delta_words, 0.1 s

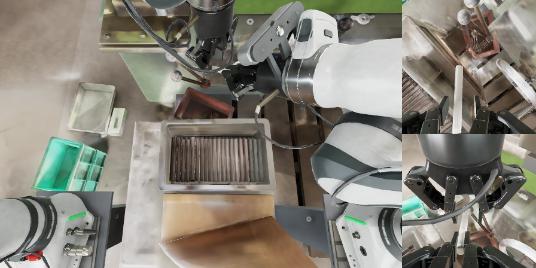R 56 424 271, -55 68 48, 66 0 75, 13. L 21 440 309, 5 100 -4, 66 -1 75, 40. Camera 723, -2 96 29, 100 2 0

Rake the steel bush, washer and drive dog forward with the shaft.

R tipaway 0 close 12 L left 24 up 28 away 6 tipaway 1 cw 3 tipleft 1 close 1
